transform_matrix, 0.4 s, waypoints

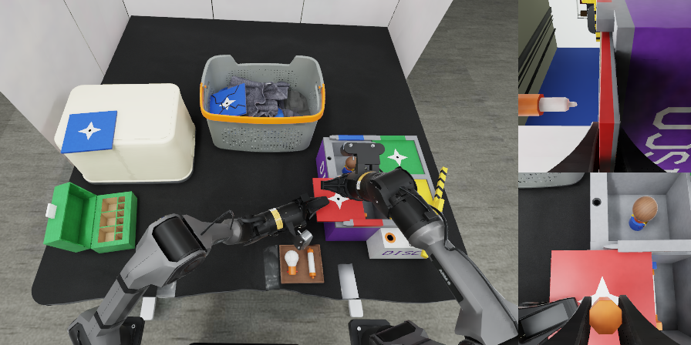R 333 -233 222, 51 0 -86, 0 -100 0, 17. L 327 -194 127, 38 -92 -1, 0 1 -100, 7. Camera -4 -7 857, 50 -2 -87, 1 -100 2
right matrix: 0.862 0.005 0.507 0.333 0.004 -1.000 0.004 -0.233 0.507 -0.001 -0.862 0.222; gripper: 0.017
left matrix: -0.924 0.000 0.382 0.327 -0.382 0.012 -0.924 -0.194 -0.005 -1.000 -0.011 0.127; gripper: 0.007

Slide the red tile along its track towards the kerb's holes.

right matrix: 0.858 0.006 0.513 0.334 0.005 -1.000 0.002 -0.232 0.513 0.001 -0.858 0.223; gripper: 0.000
left matrix: -0.924 -0.001 0.382 0.326 -0.382 0.005 -0.924 -0.196 -0.001 -1.000 -0.005 0.126; gripper: 0.020
